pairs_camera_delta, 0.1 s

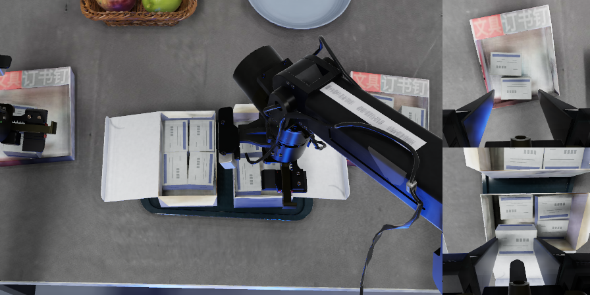R 83 27 837, -4 38 92, -1 -92 38, 48. L -315 -19 867, 2 12 99, 100 8 -3, 65. Camera 858, 0 -37 -93

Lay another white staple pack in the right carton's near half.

R: position x=+0 y=+9 z=+26 rotation rx=+0.2 ry=-0.4 rz=-0.3 grip=-11 | L: position x=+0 y=+0 z=+0 rotation rx=+0.1 ry=+0.0 rz=+0.0 grip=+1
